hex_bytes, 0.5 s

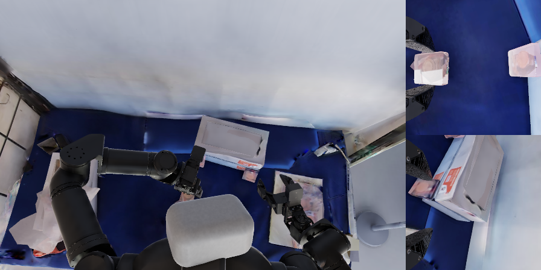R 273 1090 268, -17 57 80, 98 1 21, 78. L -48 1157 219, -2 100 -3, 94 1 -33, 51. Camera 1240, 1 93 38, 100 -1 0

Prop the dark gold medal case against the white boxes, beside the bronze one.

800800800800800800280AA797F7F1814C7A7A8E29
